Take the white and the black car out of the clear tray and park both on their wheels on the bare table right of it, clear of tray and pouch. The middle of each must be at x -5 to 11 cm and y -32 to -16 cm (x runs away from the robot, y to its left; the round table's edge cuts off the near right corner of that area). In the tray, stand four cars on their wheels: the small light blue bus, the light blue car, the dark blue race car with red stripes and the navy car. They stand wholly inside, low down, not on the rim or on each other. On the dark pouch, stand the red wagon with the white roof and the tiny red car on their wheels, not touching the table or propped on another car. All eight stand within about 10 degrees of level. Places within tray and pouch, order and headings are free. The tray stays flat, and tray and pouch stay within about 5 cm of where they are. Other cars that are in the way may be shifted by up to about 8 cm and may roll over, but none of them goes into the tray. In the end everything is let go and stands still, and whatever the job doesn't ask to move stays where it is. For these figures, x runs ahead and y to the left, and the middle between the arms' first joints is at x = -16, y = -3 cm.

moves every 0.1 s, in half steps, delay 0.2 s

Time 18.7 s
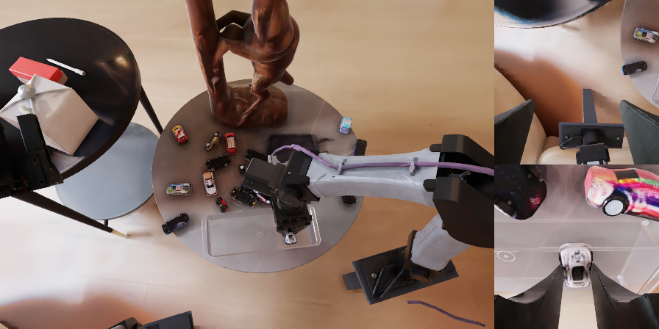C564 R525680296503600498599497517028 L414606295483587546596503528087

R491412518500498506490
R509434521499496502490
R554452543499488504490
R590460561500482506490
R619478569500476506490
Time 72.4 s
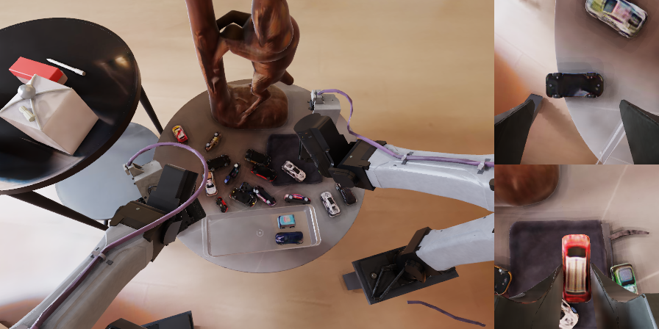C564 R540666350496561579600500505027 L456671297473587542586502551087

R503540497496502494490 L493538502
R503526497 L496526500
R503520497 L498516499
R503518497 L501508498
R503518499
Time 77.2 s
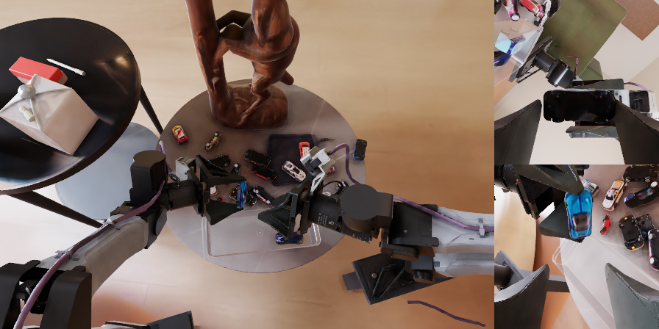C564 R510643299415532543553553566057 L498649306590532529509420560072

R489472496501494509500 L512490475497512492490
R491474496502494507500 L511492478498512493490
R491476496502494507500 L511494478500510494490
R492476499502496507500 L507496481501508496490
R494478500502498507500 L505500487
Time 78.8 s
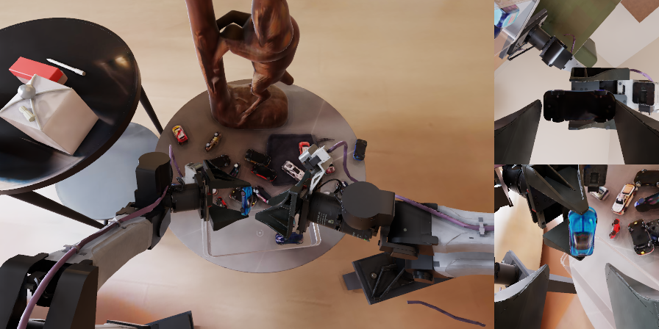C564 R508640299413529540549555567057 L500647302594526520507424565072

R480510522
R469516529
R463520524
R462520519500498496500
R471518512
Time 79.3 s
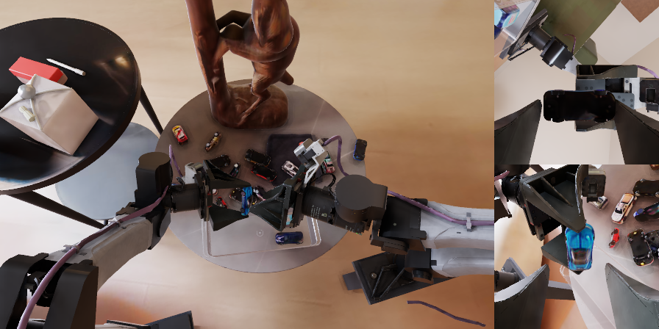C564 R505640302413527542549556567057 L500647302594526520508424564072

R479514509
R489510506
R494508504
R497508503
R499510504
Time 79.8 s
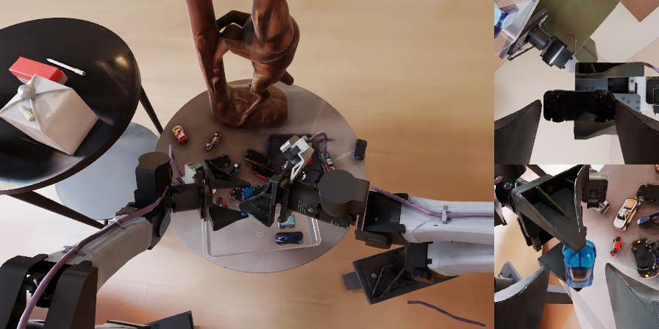C564 R500642304413528541549556567057 L500647302594526520507424564072

R499508504
R499510504
R497508503
R497506501
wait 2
R500498500500500500460
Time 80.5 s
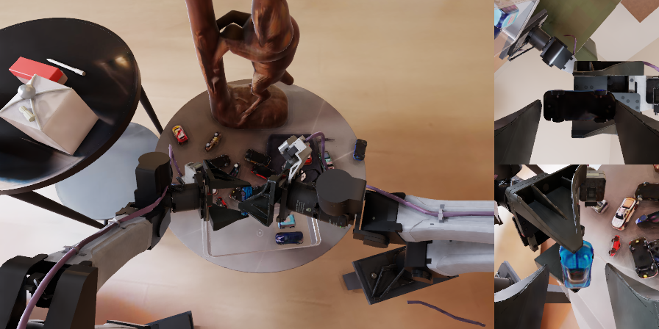C564 R500643305413529541550555567057 L500647302594526520507424564072

R500500500500500500460
R500500500500500500460
R500500500500498500473
R500500500500498500473
R500500500500500500473
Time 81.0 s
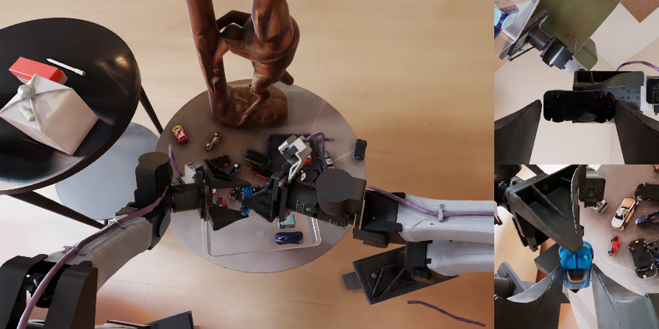C564 R500643305413529541550555567028 L500647302594526520507424564072

hold
hold
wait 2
L500500500498502499516
L500500500500502500516
L500500500500502500514
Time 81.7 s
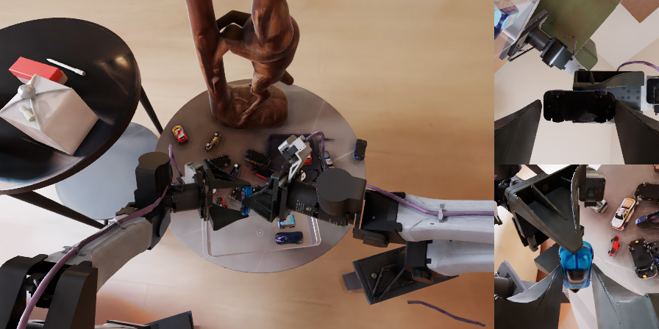C564 R500643305413529540550555567028 L500647302594526521507424564072

hold
hold
hold
hold
hold
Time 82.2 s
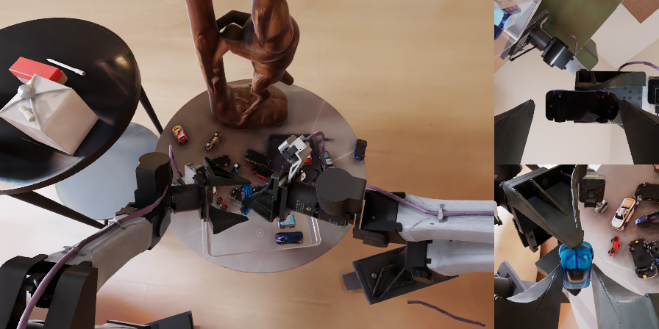C564 R500643305413529540550555567028 L500647302594527520508424564087

hold
L499498504
L499498504
hold
hold
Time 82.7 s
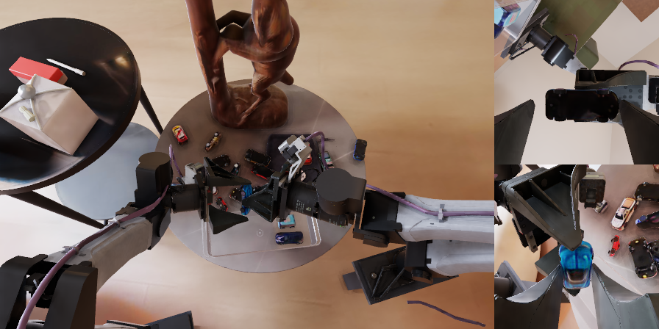C564 R500643305413529540550555567028 L500647302594527519508424564087

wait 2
R503500499 L490498498
R504500500 L480496496
R510502502 L455488489502498501500
R518504503 L432478486507496503500
R523508503493500491490 L409474464512492524500
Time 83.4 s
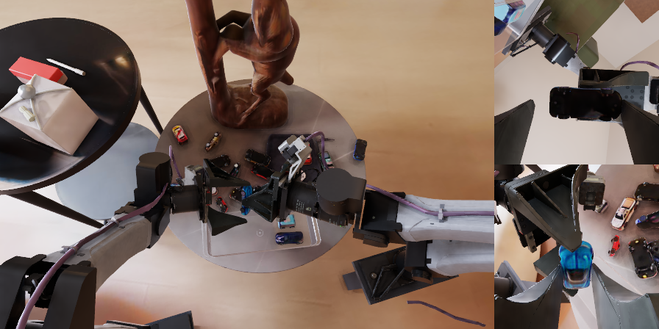C564 R500643305413529540549555567028 L499648301594528518509427568087

R528512500487502484490 L398476449518490542500
R523514492469506464490 L387482438531502564500
R512498485454510454490 L378500439530514581500
R502488484443518447490 L397518451529524574500
R495502481439526442490 L414530462524530563500
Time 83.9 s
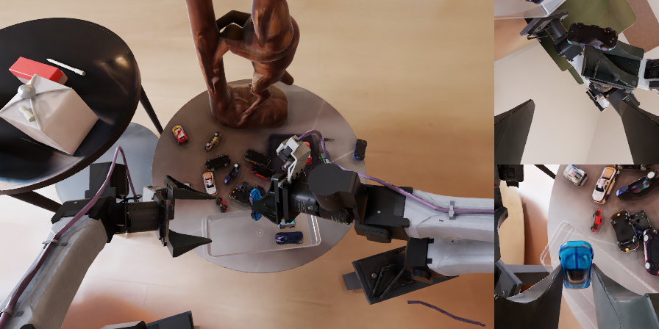C564 R505649303423552536562549561028 L480642289586547517515444581087

R496522477440532435490 L445532476517524543500
R497532475443538432490 L466528489512516529500
R495536474451540433490 L481522495506508517500
R494540476457542434490 L486516497500502511500
R493546480469534449490 L488512497500500506500
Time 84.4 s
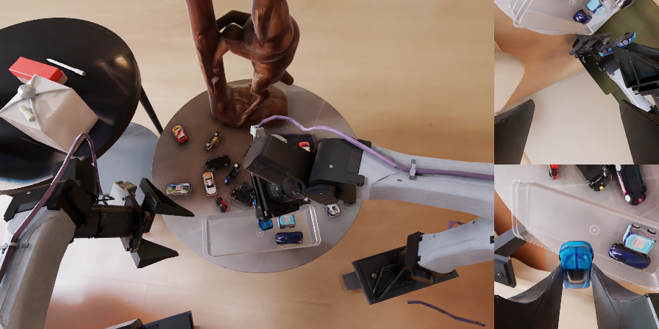C564 R508653299469594515591525533028 L469643283572568514541443571087

R491550484480528464490 L490510498
R499550487488518480490 L492508499
R503550488494512489490 L496506499
R509542488497508492490 L498504499
R516542487497506492490
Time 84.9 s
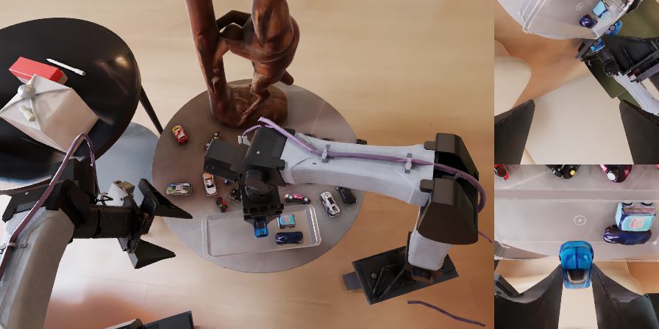C564 R507662298499600502599501515028 L467644283570570514543443570087

R523538485494504487490
R525532486494504487490
R522526487496504488490
R522524487496504490490
R522524487496504490490
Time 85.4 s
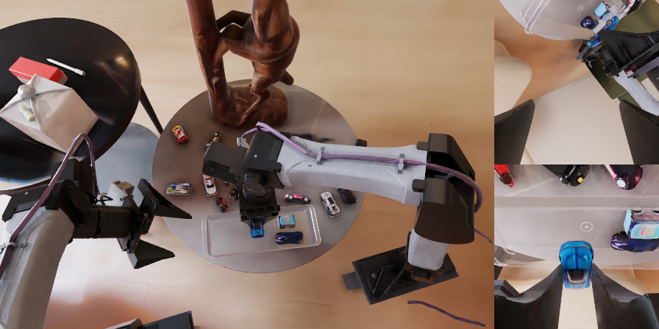C564 R505665298497600502599502514028 L467645283570570514543444570087

R522524487496504488490
R517518490497504490490
R514512493498502493490
R510506496
R507502498
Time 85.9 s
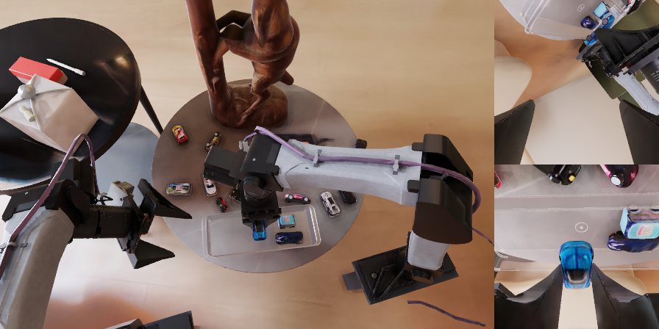C564 R507667296501600500599499512028 L467645283570570513543444570087

R502502501
hold
R502510501
R502518501
R504536501503500499490
R497550503
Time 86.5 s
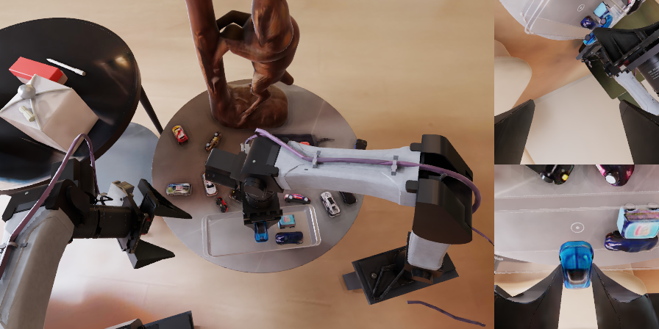C564 R508668296502600500599498512028 L467645283570570513543444570087

R499556502
R501554503
R500538504
R500524504
R498510506
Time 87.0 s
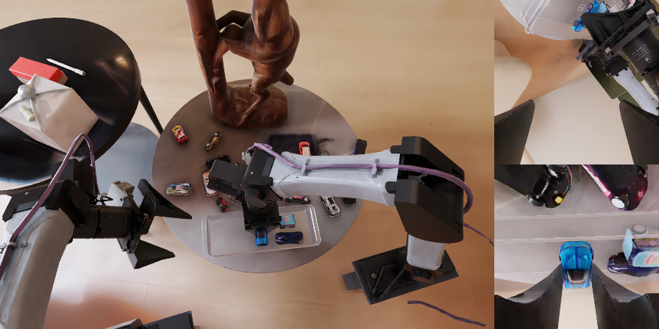C564 R509679295503600500599497512028 L467645283570570513543444571087

R498504506
R495502507
R495502507
R495502507
R495502507
R498502506
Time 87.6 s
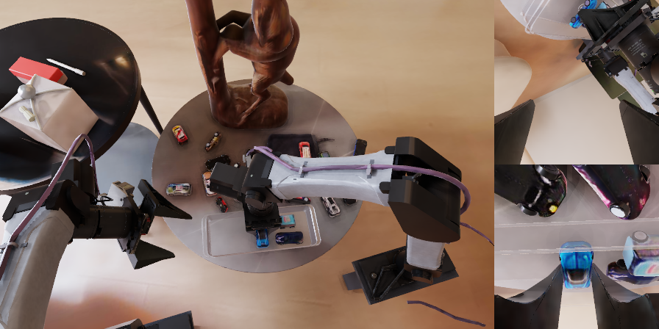C564 R509680295503600500599497512028 L467645283570570513543444571087

R499502504
hold
hold
hold
hold
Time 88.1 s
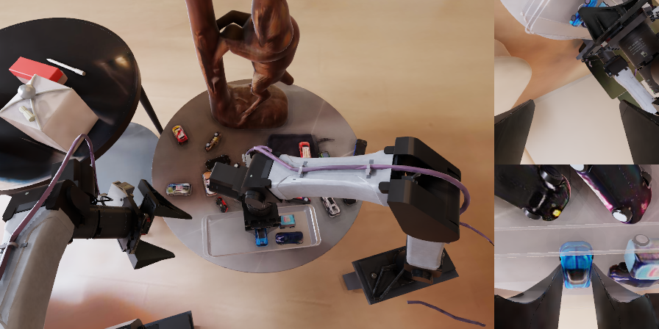C564 R508681296503600501599497512028 L467645283570570513543444571087

R500498500500500500514
R500498500500500500511
R500500500500500500509
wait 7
R493488502502500505500
R487478506503500508500
R480446507504500510500
R473416509505500515500
R468396511504500512500
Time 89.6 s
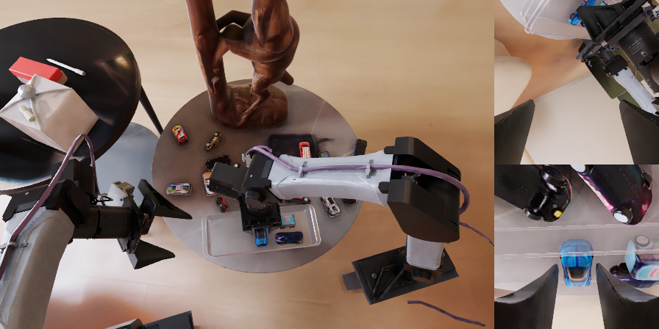C564 R508681296503600501599497512039 L467645283570570513543444571087

R466386510504500512500
R480398501503500510500 L508500501499504508492
R497414492502500507500 L516498504498508516492
R522412477503500508500 L537506521498516538468
R537402467504500512500 L550510543500524560473
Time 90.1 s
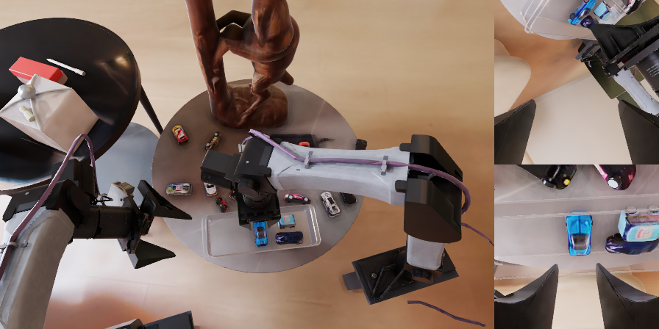C564 R508668296506600500599494512039 L468645283570571512543445571082

R535408471505500515500 L549526584508522572467
R536430475503502510500 L536546609512514578481
R523464485 L519562620517506571487
R516482491 L506564621520502564500
R510486496 L497558600521498549500
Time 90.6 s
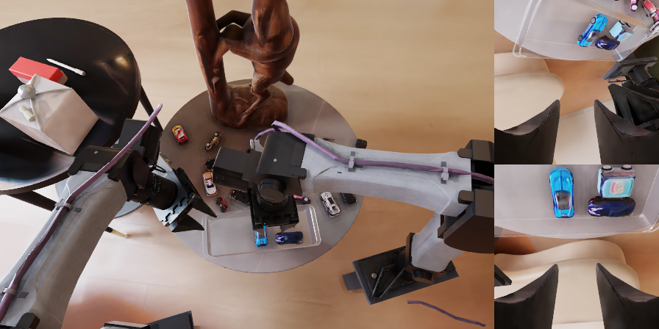C564 R514655291502600501599497513039 L480650294545590502572463559034

R508484497 L494552579520500536500
R508484497 L495544552516500526500
R508482497 L499540536512500518500
R505484498 L501530524510500513500
R503488499 L500528511504500510500
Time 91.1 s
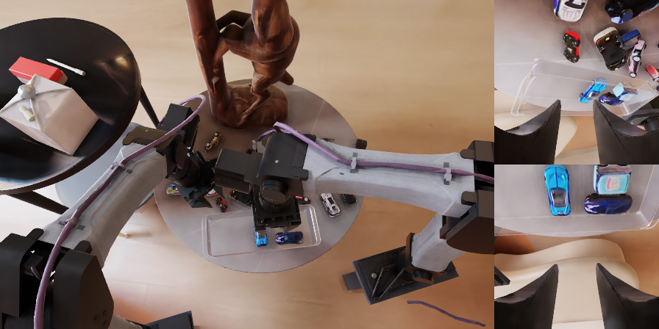C564 R515655290503600501599497512039 L481663308524597508579476556033

R503496499 L499522502503502510500
L499514502503502508500
L500508504503502508500
L500506504505502509500
L500506504505502509500
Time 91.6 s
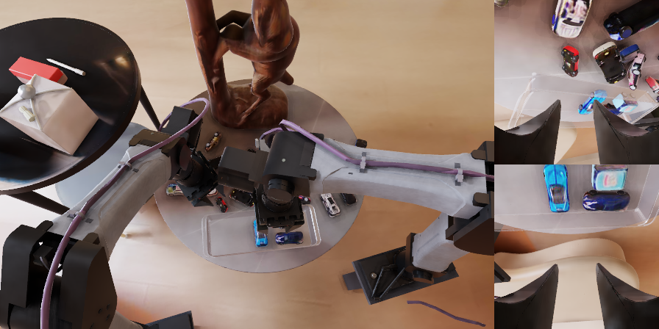C564 R515653290502600502599498512039 L482666310523597510579476556033

L500506504503502508500
L499504504502502505500
L499502504
L499500504
hold
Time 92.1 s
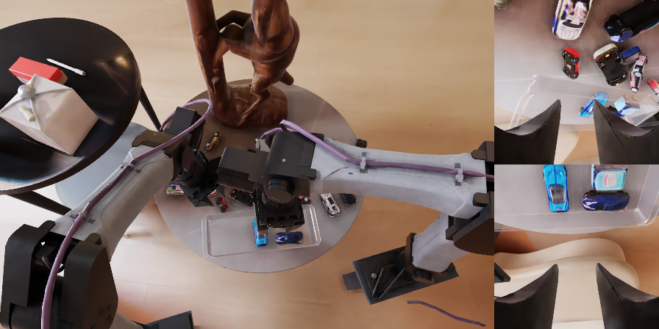C564 R515653290502600502599498512039 L481667310520597511580477555033

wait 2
L503498503
L503498503
L503498503
L501496503
L501496503
L503502503
L504508501
L506526500
L509542495
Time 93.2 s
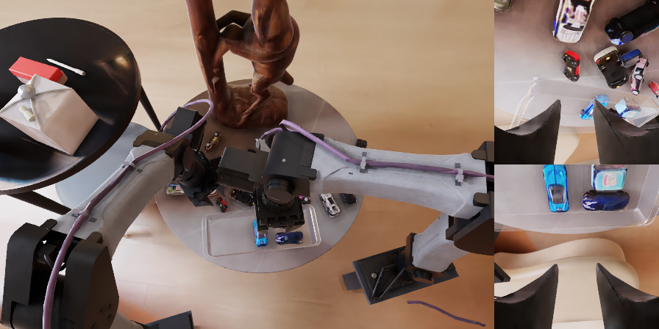C564 R515653290502600502599498512039 L482667310520597511580477555033

L505558487495500502500
L503566482492500503500
L500558483492500503500
L498550484492498503500
L495538485493498502500
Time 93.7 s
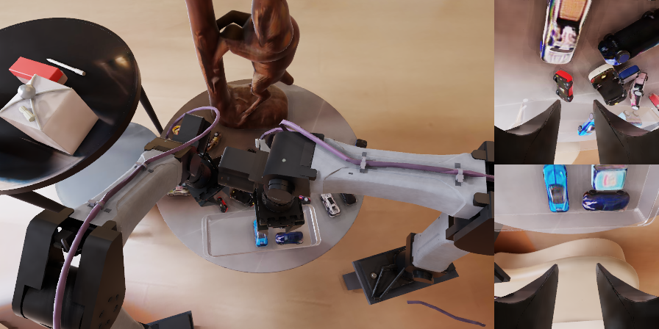C564 R515653290502600502599498512039 L484675312521597514581475553033

L495528485495498502500
L495520485495498502500
L495514485495498502500
L495514485495498502500
L495512485495498502500
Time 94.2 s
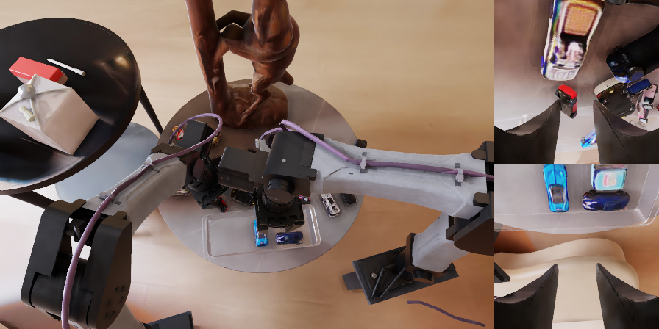C564 R515653290502600502599498512039 L484679312521597513581475553033

L495512485495498502500
L496510488
L497506492
L498504495
hold
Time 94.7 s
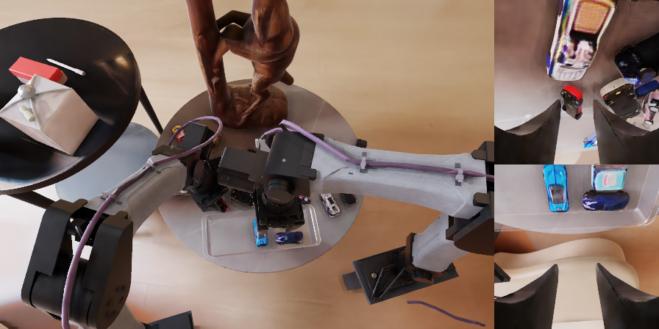C564 R515653290502600502599498512039 L484681311520597512581477554033

hold
hold
hold
L499498502500500500468
L499498502500500500468
L499498502500500500482
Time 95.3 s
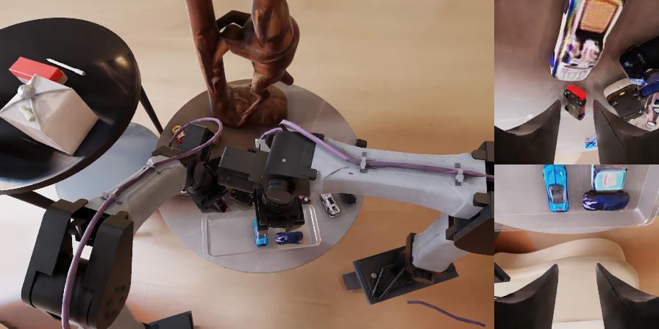C564 R515653290502600502599498512039 L484681310520597511581478554026

L499500502500500500483
L499500502500500500483
L499500502500500500483
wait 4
R496492511496510505500 L501488509504500500490
R493482523492518510500 L504476517507500498490
R487462549481538520515 L506442524510500497490
R482444577471558529515 L509410532514500497490
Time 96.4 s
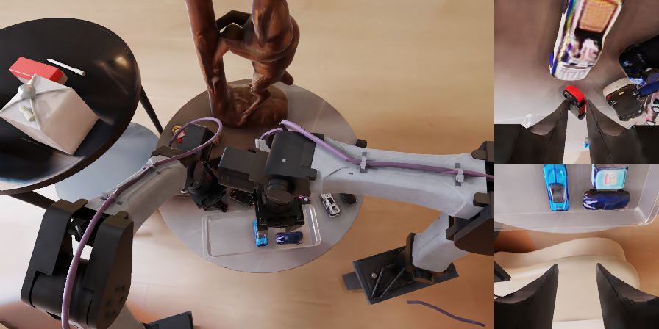C564 R515653290501600500599499511039 L484681310520597511581477554018

R473428595466572538521 L509396532512500496490
R462414597463576545513 L509392527510500496490
R457404597460578551512 L515404523522498487490
R454400600459578555505 L522418521535494477490
R451420580466562549500 L531418514557492458490
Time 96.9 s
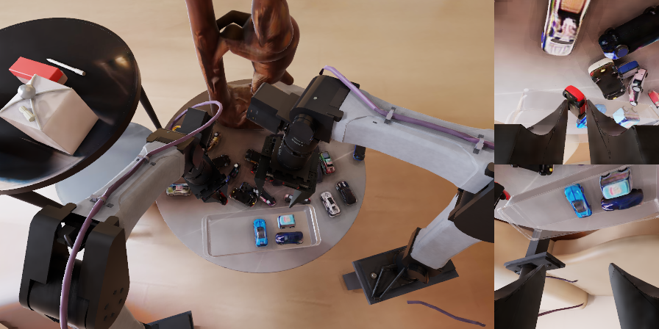C564 R515645307482597486594513468066 L484670313519598510581479555018

R453440559471548540500 L537422499568490443490
R455472527481528527500 L543422485570496433490
R460500510487516516500 L546424477568502430490
R471516502491508507500 L543434474563510433490
R482524497493506502500 L540442471559516437490
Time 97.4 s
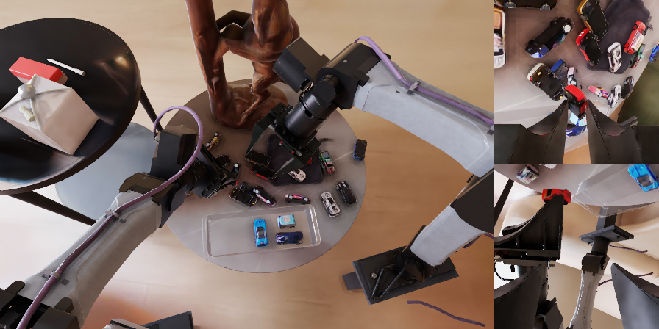C564 R508636320453586482572526436069 L491657320543570557565432534018

R486516499496504500500 L530458469541518452490
R490512498 L521476469524518466490
R493506502 L511498477505514481486
R495508502 L505502483498510488487
R495508502 L501496486498506495487
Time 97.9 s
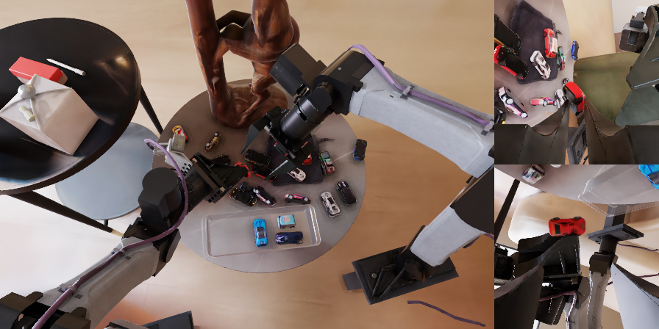C564 R506638320451585482569526432069 L498647319564523574538408495015

R495508502 L498492488500506496490
R497506501 L497492490
R497506501 L497492490
R497506501 L499492491
R497506501 L500492494
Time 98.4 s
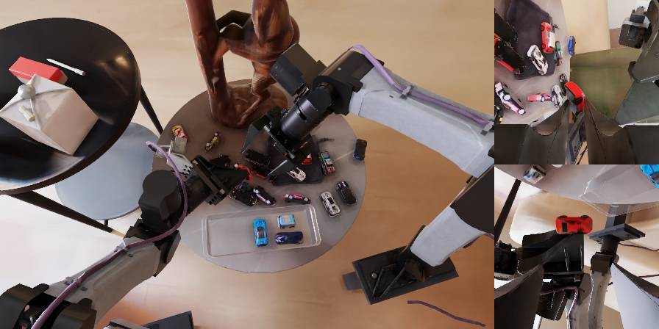C564 R506638320450585482569526432069 L499647318566522572535407496015

R497506501 L500490496
L498490499
L500492500
L499496502
hold
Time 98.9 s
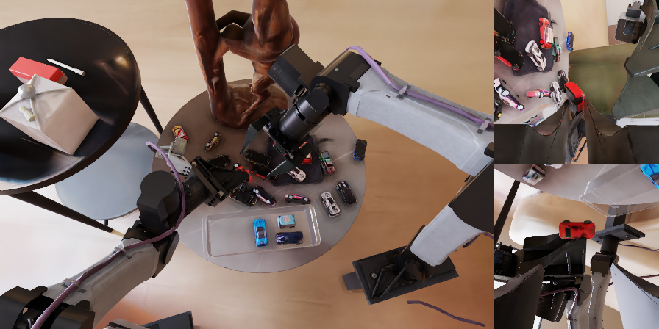C564 R505639320450585482569525432069 L499647317567522571534406496015

hold
R498502499501500496500
R496506500505500493500
R491514501511502487500
R490520504517504479500
R486526507519504480500
R484528513520504482500
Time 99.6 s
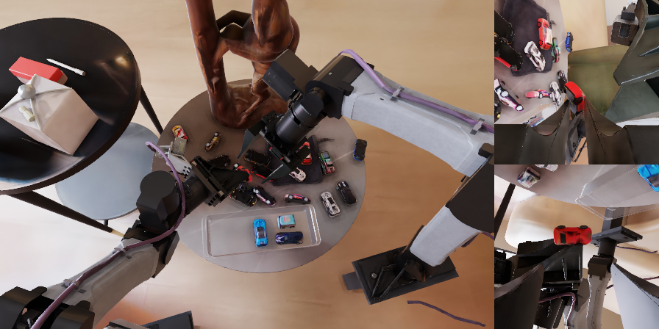C564 R504641318454587482571523433069 L499647317567521571534406495014

R484528518517506490500
R484526519513506494500
R492522514508506497500
R501522509504504495500
R505518504504502495500
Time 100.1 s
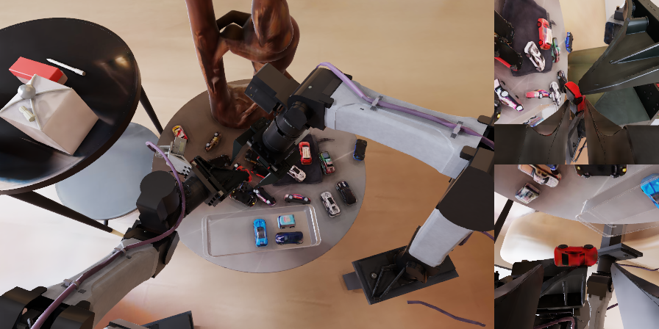C564 R500647318460591488572523435069 L499647317567521571534406495014

R507512505504502495500
R507510505502502494500
R507508505502502494500
R506508507504502495500
R506506507
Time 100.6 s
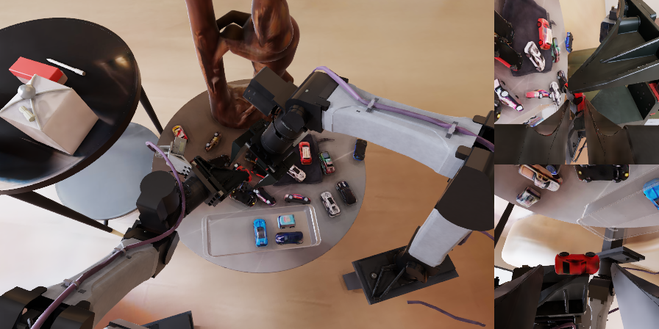C564 R499648318460591488572523434069 L499647317567521571534406495014

R505504504
R504504501
R504502501
R503500499500500500460
R503500499498500499460
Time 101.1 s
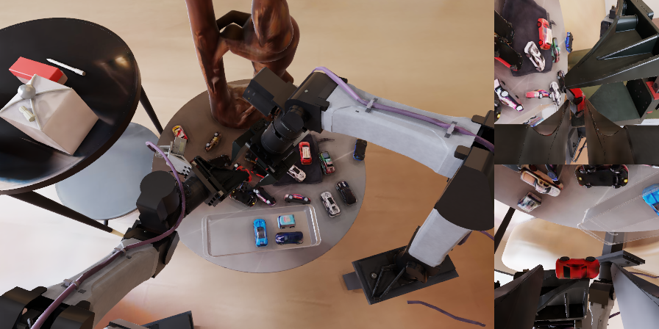C564 R500649319462592490572523434069 L499647317567521571534406495014

R501500498498500499460
R500498500500500500460
R500498500500500500460
R500498500500500500460
hold
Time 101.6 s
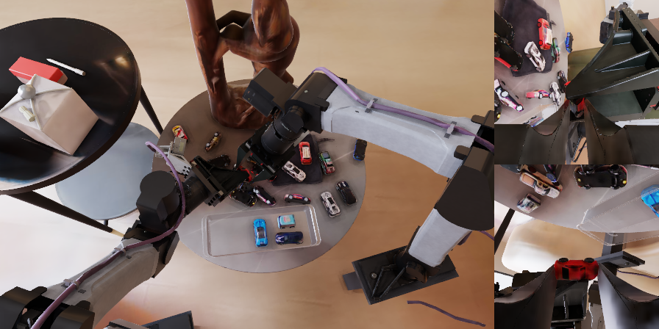C564 R500649319462592490572523434041 L499647317567521571534406495014

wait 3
L500500500500500500536
L500500500500500500536
L500500500500500500527
hold
R497498501
hold
